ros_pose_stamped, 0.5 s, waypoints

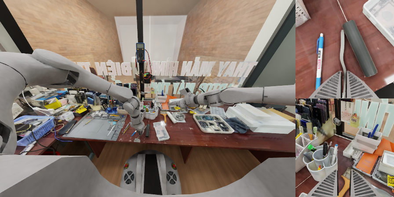R 381 -183 207, 69 42 -58, 52 -85 0, 26. L 212 85 24, 16 -9 -98, -48 -88 0, 9. Base. Camera -235 25 618, 86 0 -50, 0 -100 0
right_pose: {position: {x: 0.3813, y: -0.1830, z: 0.2075}, orientation: {x: -0.856, y: -0.241, z: -0.439, w: 0.122}}
right_gripper: {position: 0.0257}
left_pose: {position: {x: 0.2122, y: 0.0846, z: 0.0237}, orientation: {x: 0.965, y: -0.246, z: 0.090, w: 0.023}}
left_gripper: {position: 0.0086}
base: {forward: 0.0000, left: 0.0000, turn_left: 0.000}

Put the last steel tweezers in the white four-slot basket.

right_pose: {position: {x: 0.3813, y: -0.1830, z: 0.2076}, orientation: {x: -0.857, y: -0.242, z: -0.439, w: 0.122}}
right_gripper: {position: 0.0265}
left_pose: {position: {x: 0.2097, y: 0.0909, z: 0.0496}, orientation: {x: 0.965, y: -0.245, z: 0.093, w: 0.024}}
left_gripper: {position: 0.0050}
